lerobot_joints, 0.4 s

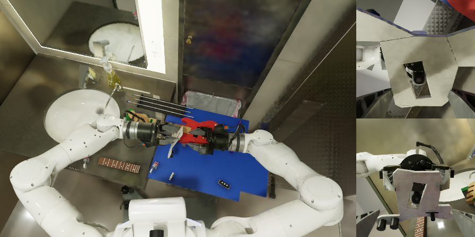R joints -144 24 110 -99 112 -12 69, 379 -109 216, 11 99 0, 88 -9 -47, 70. L joints -3 -40 25 -91 74 -1 59, 396 -58 231, -11 -99 0, 88 -10 -46, 57. Camera 40 -39 1083, 44 -2 -90, -2 -100 1
{"right_j1.pos": -144.2, "right_j2.pos": 23.7, "right_j3.pos": 109.6, "right_j4.pos": -99.0, "right_j5.pos": 112.4, "right_j6.pos": -11.7, "right_j7.pos": 69.4, "right_grip.pos": 81, "left_j1.pos": -3.2, "left_j2.pos": -39.9, "left_j3.pos": 24.8, "left_j4.pos": -91.3, "left_j5.pos": 74.2, "left_j6.pos": -0.8, "left_j7.pos": 58.5, "left_grip.pos": 67}

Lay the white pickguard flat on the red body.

{"right_j1.pos": -145.2, "right_j2.pos": 25.9, "right_j3.pos": 111.0, "right_j4.pos": -100.6, "right_j5.pos": 113.2, "right_j6.pos": -12.9, "right_j7.pos": 66.4, "right_grip.pos": 81, "left_j1.pos": -3.2, "left_j2.pos": -39.9, "left_j3.pos": 24.8, "left_j4.pos": -91.3, "left_j5.pos": 74.2, "left_j6.pos": -0.8, "left_j7.pos": 58.5, "left_grip.pos": 19}
